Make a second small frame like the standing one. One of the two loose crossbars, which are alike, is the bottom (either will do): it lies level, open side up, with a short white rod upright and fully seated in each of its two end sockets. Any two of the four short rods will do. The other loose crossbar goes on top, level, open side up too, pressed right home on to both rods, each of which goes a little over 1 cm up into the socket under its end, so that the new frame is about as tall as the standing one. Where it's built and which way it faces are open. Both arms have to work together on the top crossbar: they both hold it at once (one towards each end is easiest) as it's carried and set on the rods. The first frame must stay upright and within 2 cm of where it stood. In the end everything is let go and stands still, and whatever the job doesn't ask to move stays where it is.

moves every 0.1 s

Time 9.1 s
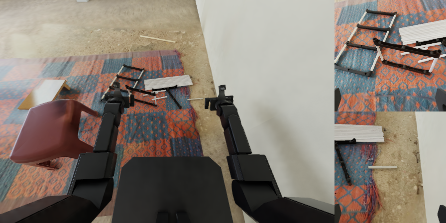C560 R576630345507555583599485501099e583604227 L438625347489551585599515504099e435604229

B505501504
B510502504
R500502499 B514502504
B518503504
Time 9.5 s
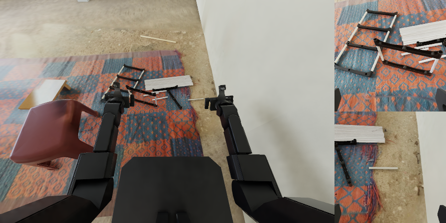C560 R571631352507555583599485501099e578606235 L433627354488551585599515505099e431605236

B520504504
B521504504
B521504504
B521504504
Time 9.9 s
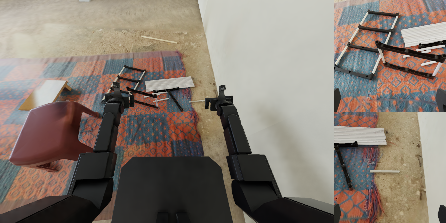C560 R573632350507555583599485501099e580606233 L434627352488551585599515505099e432606234

B521504504
B520504505
B520504505
B520504505
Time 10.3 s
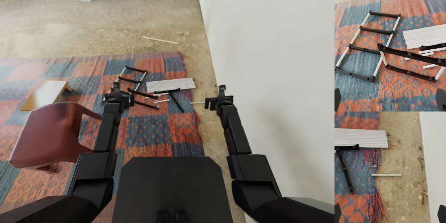C560 R572627350507555583599485501099e579602233 L433623352488551585599515505099e431601234

B520504504
B520504504
B521504504
B521504504
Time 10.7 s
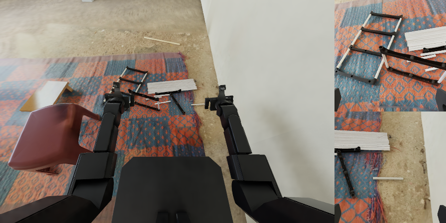C560 R572632349507555583599485501099e579607232 L434628351489551585599515505099e431606233

B521505505
B521505505
B520505505
B520504504
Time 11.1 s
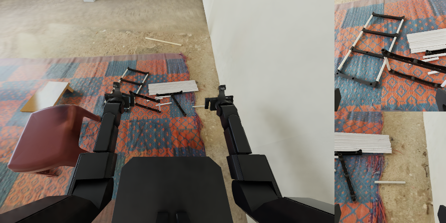C561 R573633348507555583599485501099e579608230 L434629350489551585599515504099e431607232

B520504504
B520504504
B521504504
B521504504
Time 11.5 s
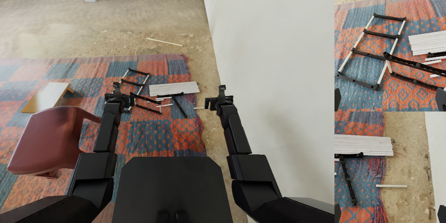C560 R571632352507555583599485501099e578607235 L432628354488551585599515505099e430606235

B521504505
B521504505
B520504505
B520504504
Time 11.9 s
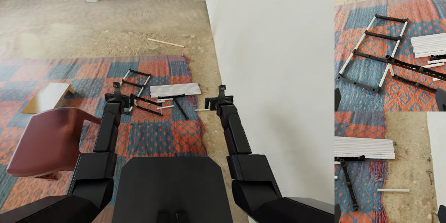C560 R571632350508555583599485500099e577607233 L433628353489551585599515504099e430606235

B520504504
B520504504
B520504505
B521504505
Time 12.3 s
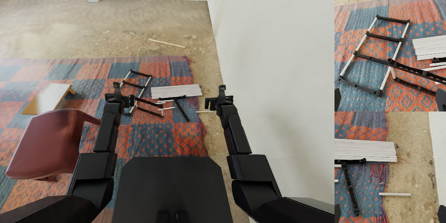C560 R573633349507555583599485501099e580608232 L435629351488551585599515505099e432607233

B521504505
B521504504
B521504504
B520504504
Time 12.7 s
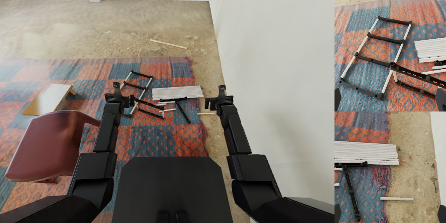C560 R571632350507555583599485501099e578606233 L433627352488551585599515505099e431606234

B520504504
B520505505
B520505505
B521504505
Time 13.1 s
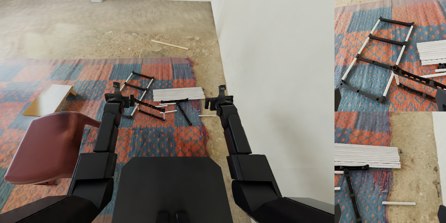C560 R570628350508555583599485500099e576603233 L432624354489551585599515503099e428602236

B521504505
B521504504
B521504504
B520504504
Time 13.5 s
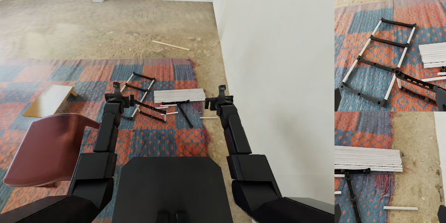C561 R570631347507555583599485501099e577606230 L431627350489551585599515504099e429605231

B520504504
B520504504
B520504505
B521504505
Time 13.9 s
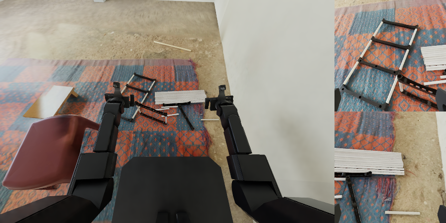C560 R573626350507555583599485501099e580601233 L434622352488551585599515505099e432600234

B521504505
B521504504
B521504504
B520504504
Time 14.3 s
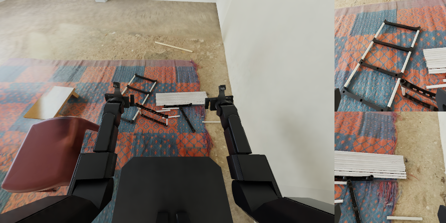C560 R570631351508555583599485500099e576606234 L432627354489551585599515504099e428606236

B520504504
B520504504
B520504505
B521504505
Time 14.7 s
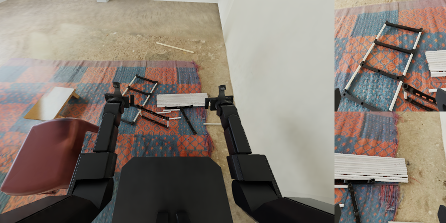C560 R574632349507555583599485501099e581606232 L436628351488551585599515505099e433606233

B521504505
B521504505
B521504504
B521504504
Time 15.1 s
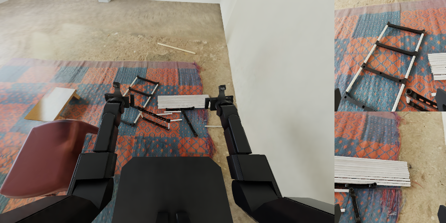C560 R579632351507555583599485501099e586607233 L441628352488551585599515505099e438606234

B520504504
B520504504
B520504504
B520504504
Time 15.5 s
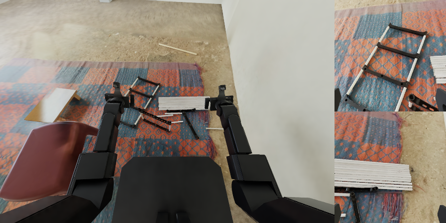C560 R574632350508555583599485500099e580607233 L435628353489551585599515504099e432606235

B521504505
B521504505
B521504505
B521504505
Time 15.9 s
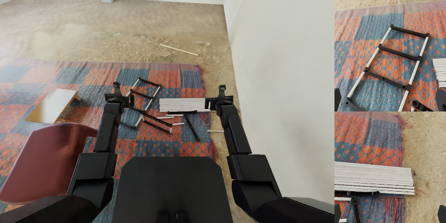C560 R574632349507555583599485501099e580607232 L435628351488551585599515505099e432606233

B521504504
B520504504
B520504504
B520504504
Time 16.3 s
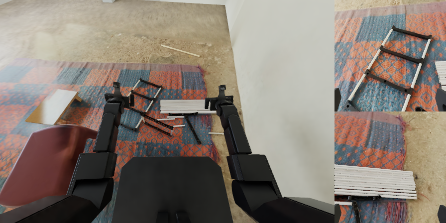C560 R576631348507555583599485501099e583605231 L438626350488551585599515505099e435605232

B520504504
B521504504
B521504505
B521504505
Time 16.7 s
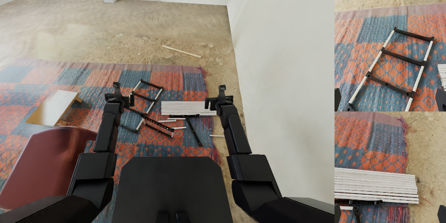C559 R573630350509555583599485499099e578605233 L435626355490551585599515502099e430605237

B521504505
B521504504
B521504504
B520504504
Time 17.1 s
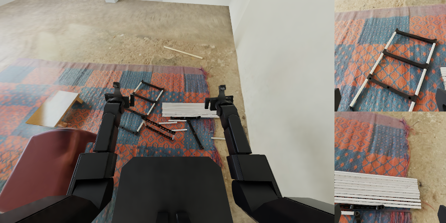C560 R570634350507555583599485501099e577609233 L432630352488551585599515505099e429608234

B520504504
B520504505
B520504505
B521504505
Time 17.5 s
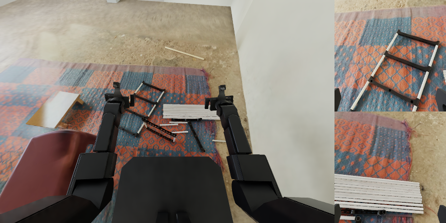C560 R571632351507555583599485501099e578606233 L432627353488551585599515505099e430606234

B521504504
B521504504
B521504504
B521504504
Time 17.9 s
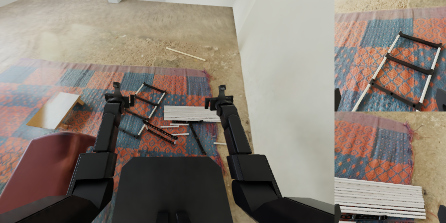C561 R572631349508555583599485500099e578606232 L434627352489551585599515504099e431605234

B521504505
B520504505
B520504505
B520504504
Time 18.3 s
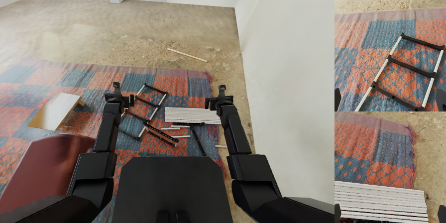C560 R571630349507555583599485501099e578605231 L433626351489551585599515504099e430604233

B520504504
B521504504
B521504504
B521504505
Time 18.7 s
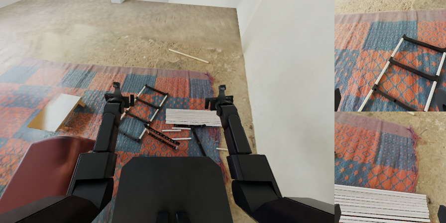C560 R573631349508555583599485500099e579606231 L434627352489551585599515504099e431605233

B521504504
B521504504
B516503504
B511503502
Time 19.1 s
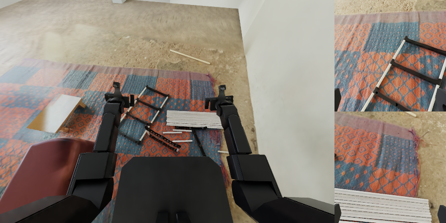C560 R571631345508555583599485500099e577606227 L433627349490551585599515503099e429606231

B506502501
hold
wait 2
L503498502500501500500e499500502
L511492508501504500500e495498508
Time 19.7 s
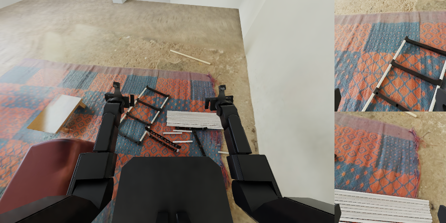C561 R572629347507555583599485501099e579604230 L435625349489551585599514504099e431603232

L524484516502509500500e491495516
L536472525504515500500e484491526
L542460530505518501500e479487536
L549457528505521503500e475482541
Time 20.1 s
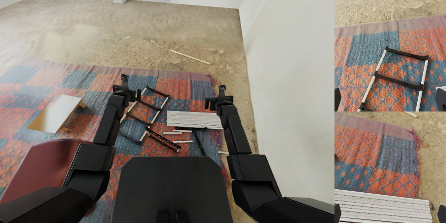C561 R572629347507555583599485501099e579604230 L450616357508549587598513484099e426600241

L556458523504524504500e473477544
L558461515502527506500e472472546
L556465507501528508500e471467547
L550472498500528511500e470461546
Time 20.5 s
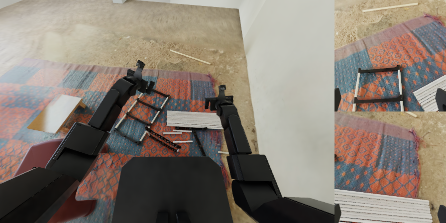C561 R572629347507555583599485501099e579604230 L474603361537549579584518449099e415589258

L543482489497528513500e470456544
L532492481495526515500e471452540
L518500476494524517500e471449536
L505507471492523518500e472447530
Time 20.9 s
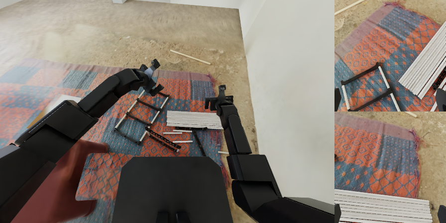C561 R572629347507555583599485501099e579604230 L488601352553564556555524420099e405571273

L490512470490520519500e474447525
L477515469489517519500e476447519
L467516469489514519500e477449514
L459516469488510518500e479451509
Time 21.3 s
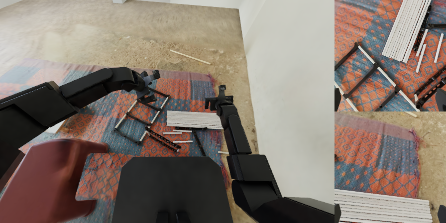C561 R572629347507555583599485501099e579604230 L481607338546584530529518406099e396552280

L456513471488508516500e481455505
L454510472488506515500e483460501
L456507476489504513500e485465499
L461505478491502510500e488470497
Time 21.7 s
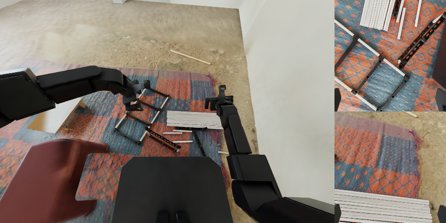C561 R572629347507555583599485501099e579604230 L465611326532594511519505402099e390538281

L467503483492501508500e490476496
L474501486494501506500e492482496
L483500494497500504500e495489497
L490499498e497494498
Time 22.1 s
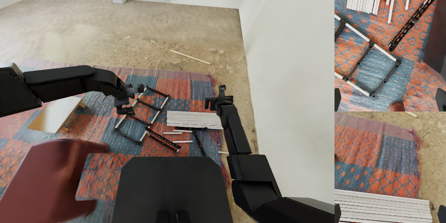C561 R572629347507555583599485501099e579604230 L457612321526597504517499401099e388532280

L495499501
L496498501
L496498502
L496498502
L496498502
L496498502
L496498502
L497498501
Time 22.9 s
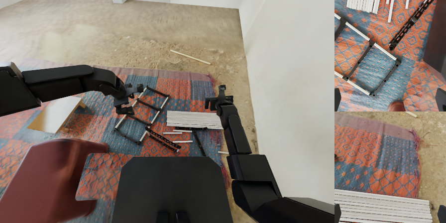C561 R572629347507555583599485501099e579604230 L457611321525597504517499402099e388531280

L498500500
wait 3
R497499502500499500500e501500502
R488496506500496500500e503499506
R475492511501491500500e506497512
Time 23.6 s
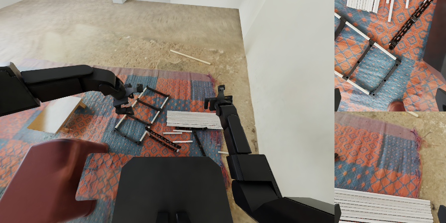C561 R569629348505555583599486504099e580604231 L457612321525597504517499402099e388531280

R460486517502486500500e510495521
R452483519502482499500e514492527
R444484517502479498500e516490531
R439486512501477497500e517487534
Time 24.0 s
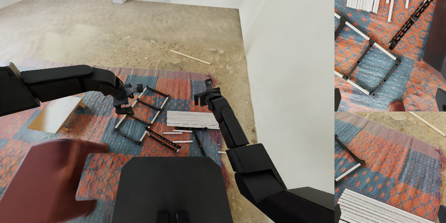C561 R549623354483553583595485529099e584601241 L457612321525597503517499402099e388531280

R436491505499474495500e518485537
R436495497498472493500e518481539
R441501489497472492500e519478539
R448508481496472490500e519476539
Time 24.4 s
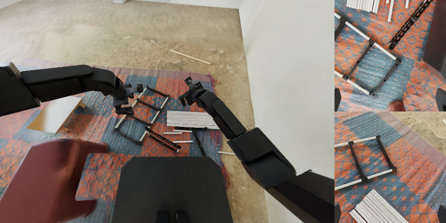C561 R522620351457557570575479563099e591593256 L457611321525597503517499402099e388531280

R458516474495472488500e519473538
R470523468493473487500e518471536
R483529464492475485500e517469534
R497533462491477484500e516468532
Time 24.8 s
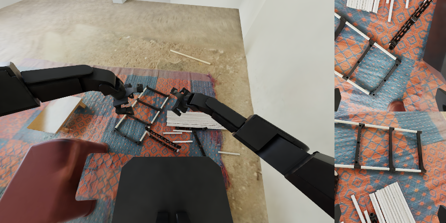C561 R509629337445571545542477588099e597583269 L457611321525597503517499402099e388531280

R510535461490478483500e516468529
R523535463490481483500e515469525
R532534465490484483500e514470521
R538531467490487483500e512471519
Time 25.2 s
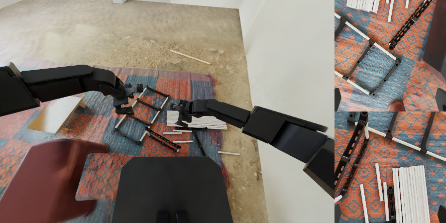C561 R516642321454586519513485598099e602571279 L457611321525597503517499402099e388531280

R542527470490489485500e511473516
R543522474491491486500e510476513
R542518480492493487500e509480510
R535514484494495490500e507484507
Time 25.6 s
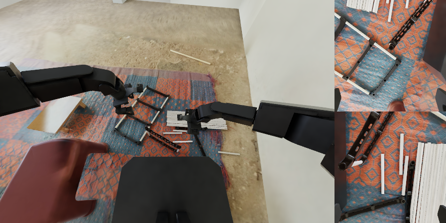C561 R530650310468595503498496600099e605563284 L457611321525597503517499402099e388531280

R527509490496497493500e505488505
R519505494497499495500e504492503
R510502499e502495502
R505501502
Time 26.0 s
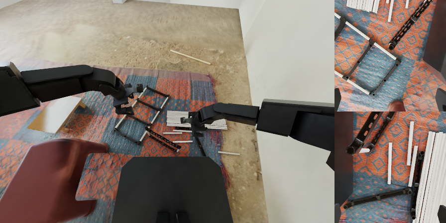C561 R535652307473596499495500600099e606561285 L457611321525597503517499402099e388531280

R504500502
R504500503
R504500503
R504500503
R503500503
R503500502
R503500502
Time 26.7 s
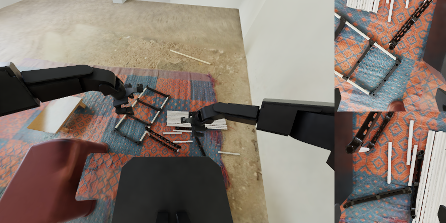C561 R535652307473596499495500600099e606560285 L457611321525597503517499402099e388531280

R503500501
R503500501
R503500501
R503500501
R503500501
R502500501
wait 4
R500507500e500507500 L500507500e499507499
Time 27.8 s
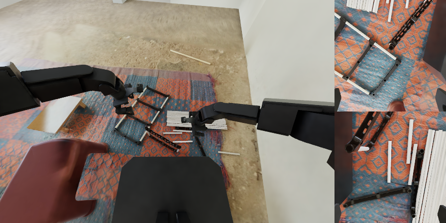C561 R536652308473596499496500600099e606560285 L457611321525597504517499401099e388531280

R500514500e500514500 L500514500e499514499
R499520499e500520501 L500520500e499520500
R496522496e501525502 L500525498e499523501
R494527496e501531502 L500530502e500529501
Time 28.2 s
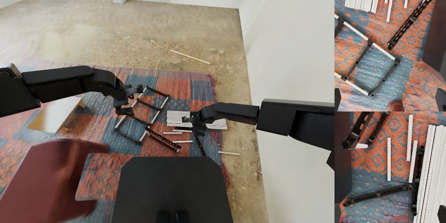C561 R540660309474597499498500600099e609567285 L459619322525597503517499401099e390539281

R495535498e501539501 L500538501e500538500
R496538498e501542501 L502541500e500541500
R495541496e501545502 L500546498e500543501
R494541496e502545504 L501545500e500543502
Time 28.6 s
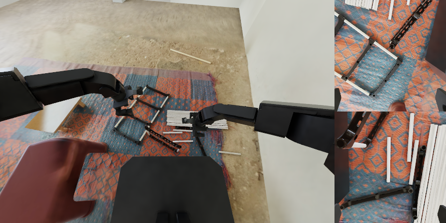C560 R537657312474597500497500600099e605563287 L455616325524597504516500401099e387535284

R494540497e504546505 L504543501e500544504
R495539498e505547506 L505543500e500544504
R495540498e507548507 L504544500e499544505
R494533497e508542508 L503537499e498537505
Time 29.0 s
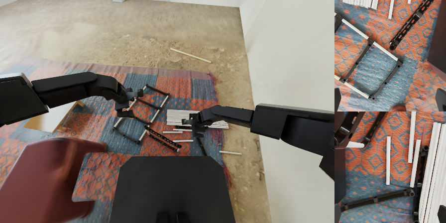C560 R537666310474597500497500600099e603571284 L454624323524597504516500401099e387544281

R494533497e510543509 L504537500e497538506
R494528497e511538510 L504532500e497533506
R494532497e511542510 L504535500e497537506
R494529496e511539510 L504533500e497534506
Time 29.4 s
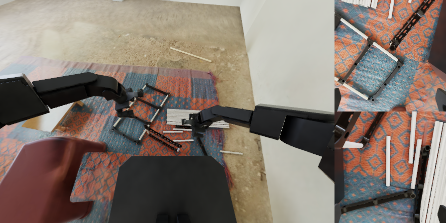C560 R538662316474597500497500600099e604567289 L455620328524597504517500401099e388539285

R494526496e511536510 L504530500e497531506
R493529495e512539510 L504533499e497534506
R494526497e512536510 L504530499e497532506
R495530497e512540510 L504534500e497535506
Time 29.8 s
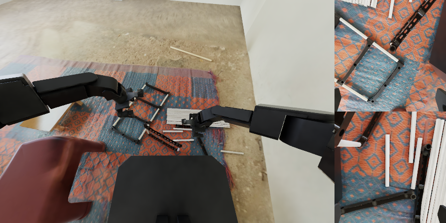C560 R538665310475597500498499600099e604570283 L455623322524597504517500401099e388542280

R494527497e512537510 L504531500e497532506
R494531497e512541510 L504535500e497536506
R494528496e512538510 L504532500e497533506
R493524495e512535510 L504529499e497530506
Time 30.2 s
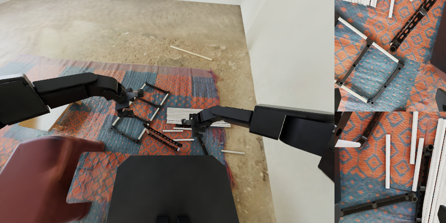C560 R537663312474597500497499600099e603568285 L454621324524597504517500402099e387541281

R494528495e512539510 L504533499e497534506
R494526497e511537510 L504531499e497532505
R494530497e511540510 L504534499e497535506
R495527497e512537510 L504531500e497532506
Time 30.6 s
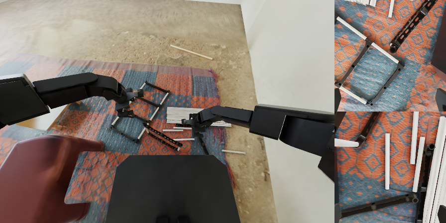C560 R537664310474597500498499600099e603569283 L455622323524597504517500401099e387541280

R495531497e512541510 L504534500e497536506
R495528497e512538510 L504531500e497533506
R495525496e512535510 L504529499e497530506
R494528496e512539510 L504533499e497534506
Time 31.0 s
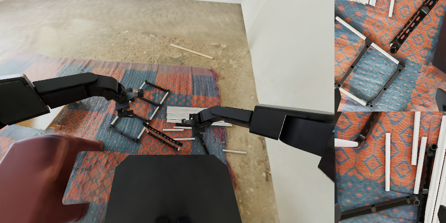C560 R540667310474597500497500600099e606572284 L458626323524597504517500402099e391545280

R494526497e511537510 L504530499e497532506
R495530497e511540510 L504534499e497535506
R495527497e512537510 L504531500e497532506
R495531497e512541510 L504534499e497536506
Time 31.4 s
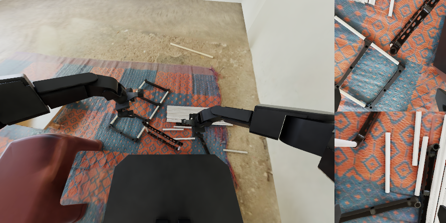C560 R538662312474597500498500600099e603567285 L456620325524597504516500401099e388540283

R494528497e512538510 L504531500e497533506
R494524496e512535510 L504528499e497530506
R494528496e512539510 L504533499e497534506
R495526497e512536510 L504530499e497531506
